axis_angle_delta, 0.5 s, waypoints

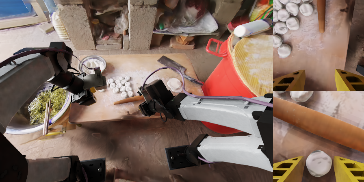R 243 -78 13, 43 24 -87, 50 -87 0, 37. L 266 151 117, 5 -42 -91, -99 -13 1, 38. Camera 3 40 587, 49 -12 -86, -14 -99 6

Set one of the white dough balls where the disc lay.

right position: -0.8 -1.5 3.7; rotation: -0.12 0.94 0.33 0.8; gripper: 3.9
left position: 0.0 0.0 0.0; rotation: -0.12 -0.99 -0.06 0.1; gripper: 3.9
